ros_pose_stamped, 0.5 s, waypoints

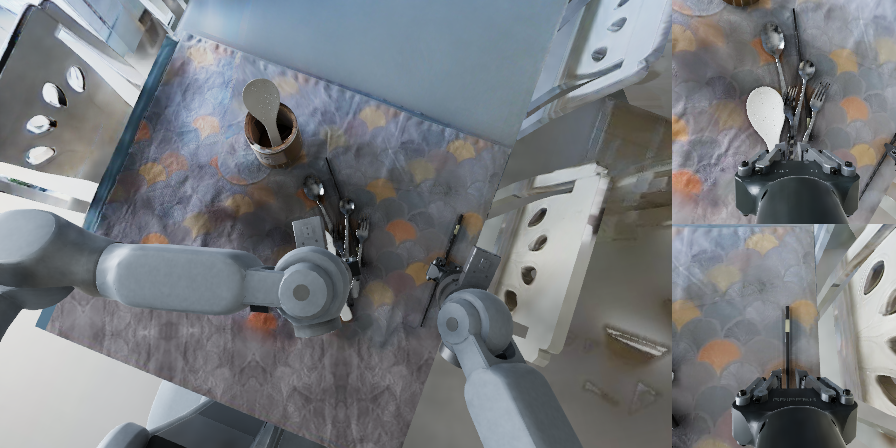R 532 -309 11, 35 0 -94, 0 -100 0, 19. L 441 -115 66, 15 -8 -99, 52 -84 15, 19. Camera 419 -117 893, 12 5 -99, 36 -93 0
right_pose: {position: {x: 0.5318, y: -0.3093, z: 0.0112}, orientation: {x: -0.984, y: 0.002, z: -0.176, w: 0.001}}
right_gripper: {position: 0.0195}
left_pose: {position: {x: 0.4415, y: -0.1147, z: 0.0659}, orientation: {x: 0.957, y: 0.278, z: 0.061, w: 0.061}}
left_gripper: {position: 0.0186}

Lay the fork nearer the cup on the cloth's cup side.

right_pose: {position: {x: 0.5326, y: -0.3089, z: 0.0729}, orientation: {x: -0.984, y: 0.003, z: -0.177, w: 0.002}}
right_gripper: {position: 0.0203}
left_pose: {position: {x: 0.4407, y: -0.1148, z: 0.0652}, orientation: {x: 0.957, y: 0.277, z: 0.060, w: 0.061}}
left_gripper: {position: 0.0181}
